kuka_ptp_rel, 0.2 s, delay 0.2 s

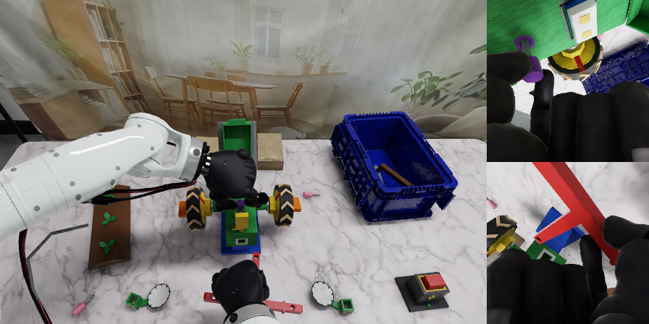R joints -107 -74 40 -124 -124 11 47, 284 2 111, 4 12 -99, -100 -5 -5, 13, tips -9 -147 192, 0 -158 184, -30 -137 94, -13 -136 82, 2 -128 80. L joints 24 -56 -9 -78 59 -45 12, 451 -8 189, -16 -5 -99, 30 -95 0, 14, tips -27 155 182, -18 166 176, -29 139 86, -18 136 76, 1 130 70. Camera 86 -10 715, 68 0 -73, -1 -100 0

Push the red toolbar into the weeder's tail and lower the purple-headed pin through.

R: PTP_REL {A1 1.98, A2 -0.53, A3 -1.14, A4 0.04, A5 0.10, A6 -4.25, A7 2.29}
R: GRIP(3.3)
L: GRIP(6.5)
